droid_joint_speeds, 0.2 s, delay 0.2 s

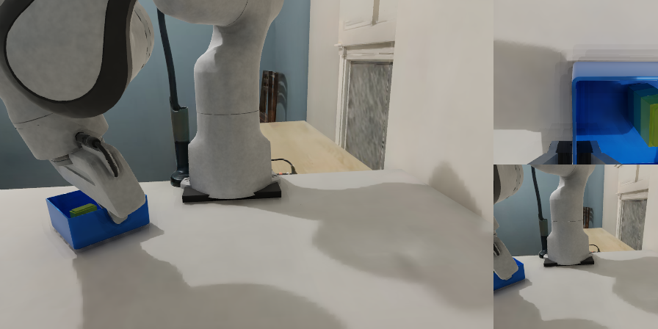R joints -133 -37 111 -165 69 133 3, 168 -161 40, -19 25 -95, -77 -64 -1, 3. Camera 601 -3 233, -95 5 -30, 6 100 -3

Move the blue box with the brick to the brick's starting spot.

[0.01, -0.02, -0.01, 0.00, 0.01, -0.02, -0.01, 1.00]
